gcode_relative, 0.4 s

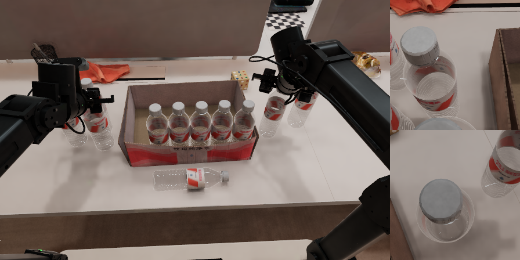R 402 -264 246, 60 -23 -77, -37 -93 -1, 54. L 390 261 240, 81 6 -58, 6 -100 -1, 32. Camera -119 8 714, 64 -4 -77, -5 -100 1

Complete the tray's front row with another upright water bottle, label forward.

T1 G91 G1 X0.0 Y0.0 Z0.0 A0.0 B0.0 C0.0 S54.8
T2 G91 G1 X0.5 Y0.8 Z11.2 A-0.2 B0.1 C-0.2 S0.0
